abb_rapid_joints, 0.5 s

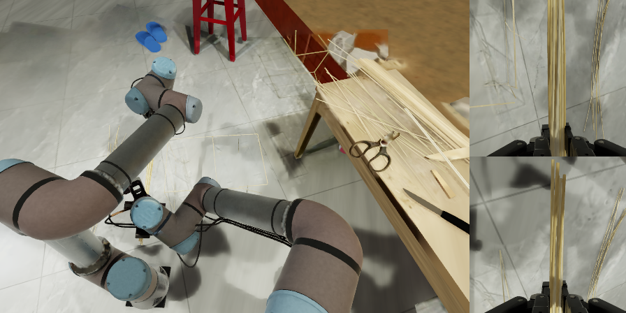R joints 152 -74 107 -155 -101 57, 245 319 204, 42 36 -83, -12 93 35, 14. L joints 69 -83 92 -96 -69 -27, 576 330 283, 9 36 -93, -12 93 35, 19. Camera -98 -16 1043, 56 1 -83, 3 -100 0
T_ROB_R: MoveAbsJ [151.9,-74.5,107.5,-154.9,-100.9,56.9], vmax, fine, tool0;
T_ROB_R: g_MoveTo 14.4;
T_ROB_L: MoveAbsJ [69.2,-82.6,91.6,-95.7,-68.5,-27.0], vmax, fine, tool0;
T_ROB_L: g_MoveTo 18.7;

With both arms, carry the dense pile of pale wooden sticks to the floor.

T_ROB_R: MoveAbsJ [151.3,-61.9,95.6,-141.9,-94.9,51.4], vmax, fine, tool0;
T_ROB_R: g_MoveTo 0.2;
T_ROB_L: MoveAbsJ [84.7,-69.6,95.5,-108.3,-80.8,-16.8], vmax, fine, tool0;
T_ROB_L: g_MoveTo 0.2;
